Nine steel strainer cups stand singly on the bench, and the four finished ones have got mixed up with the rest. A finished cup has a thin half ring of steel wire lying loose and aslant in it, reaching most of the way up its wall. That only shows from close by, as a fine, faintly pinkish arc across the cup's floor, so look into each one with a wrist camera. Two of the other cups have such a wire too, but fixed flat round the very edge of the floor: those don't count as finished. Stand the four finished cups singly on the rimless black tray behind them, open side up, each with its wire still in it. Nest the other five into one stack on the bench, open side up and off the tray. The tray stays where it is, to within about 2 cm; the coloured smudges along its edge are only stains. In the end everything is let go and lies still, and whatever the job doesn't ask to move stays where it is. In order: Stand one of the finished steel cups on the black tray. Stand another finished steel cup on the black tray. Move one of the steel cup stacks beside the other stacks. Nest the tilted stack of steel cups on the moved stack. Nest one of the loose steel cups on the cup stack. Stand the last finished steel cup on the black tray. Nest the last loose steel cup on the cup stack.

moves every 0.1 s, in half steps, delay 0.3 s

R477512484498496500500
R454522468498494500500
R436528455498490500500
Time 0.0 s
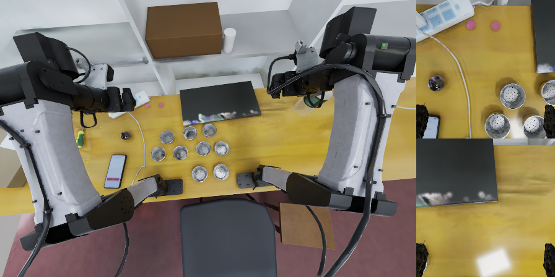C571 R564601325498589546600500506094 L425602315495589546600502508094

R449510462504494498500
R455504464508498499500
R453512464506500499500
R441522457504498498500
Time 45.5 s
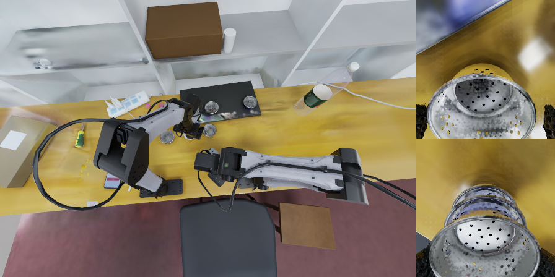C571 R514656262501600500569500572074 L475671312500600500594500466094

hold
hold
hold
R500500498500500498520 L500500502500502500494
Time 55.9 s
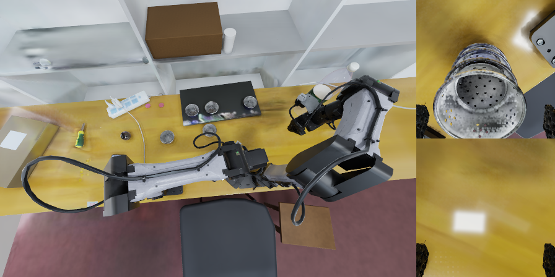C571 R591637309489598516587502549093 L516645263502600501577499436094

R418524497495512494500 L409480537495478512500
R420526497495512494500 L406500540497478510500
R422524498495512492500 L403520538495482510500
R448518496497512494500 L426522522495490510500
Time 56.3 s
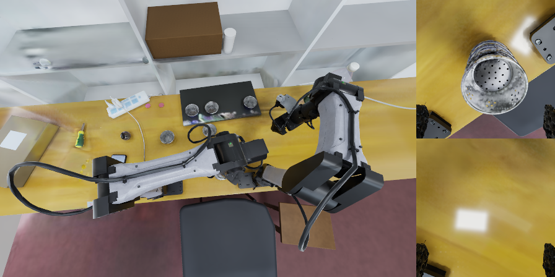C571 R574640311489599512586503552093 L510635268503600501582498443094

R448518496497514494500 L434522525495490508500
R442520495497514492500 L433524531498490506500
R424524496497510492500 L420530540498486504500
R446520496499510494500 L443522531498490502500
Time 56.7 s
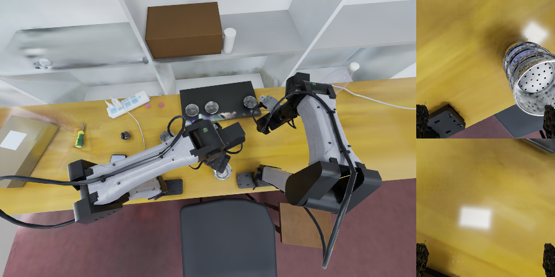C571 R563643311490599509586504551093 L499636273501600501588500452094

R452522496499512494500 L449520532500492500500
R446526498497512492500 L447524536500492500500
R428530498495508492500 L430532542500488500500
R448528496495508494500 L447524532500492500500
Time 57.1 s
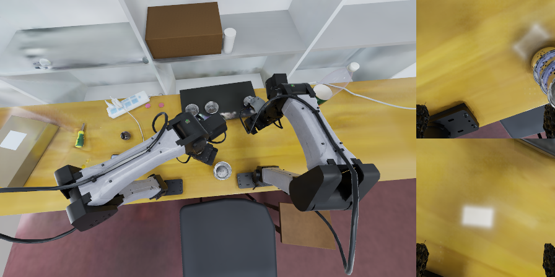C571 R552645312491599508587503550093 L488639279499600500592501461094

R454528500495512494500 L451522532500494498500
R448526502497512492500 L447524538500494498500
R428530502497508492500 L430530544500488500500
R445520505499506492500 L449524532500494500500
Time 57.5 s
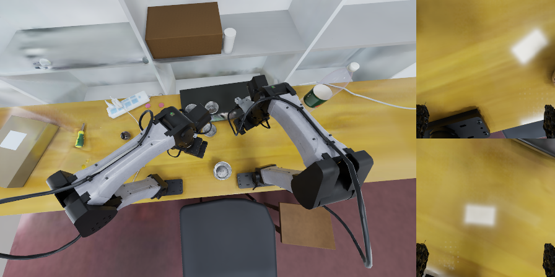C571 R541648312493600506588504548093 L478643285499600499595501470094

R447512512502508494500 L451524530500496500500
R443510515505510492500 L445526536502494500500
R425516514503506492500 L430532542500488500500
R445514509502506494500 L449526532500492500500
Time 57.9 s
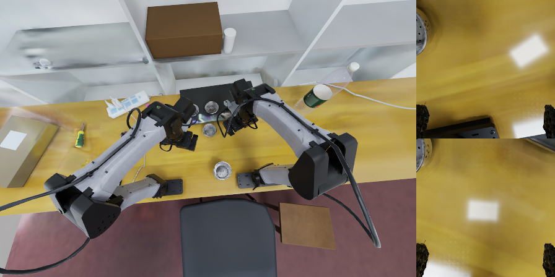C571 R531652312495600501588504547093 L469646291499600499598501478094

R447514512502508494500 L451530532498494500500
R441514511502508494500 L445536536496492502500
R421518511501506492500 L428542542494488501500
R443516505500504494500 L447536532496492502500
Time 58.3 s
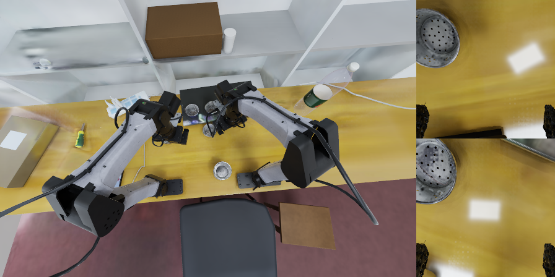C571 R521655313496600500588503547093 L460647297500600501599500487094

R449516506500506494500 L458542527498496502500
R453514504500506494500 L464548523498496500500
R445516505500504494500 L462556523496492502500
R450518500501502492500 L462554521496492502500
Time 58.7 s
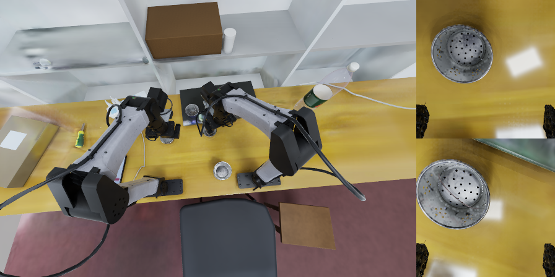C571 R509657315497600499589503545093 L451651303500600501600500496094

R464514499500504494500 L470546518498494500500
R480518498502504494500 L481542510
R492520497502502494500 L488540503
R498524496502500494500 L494540500
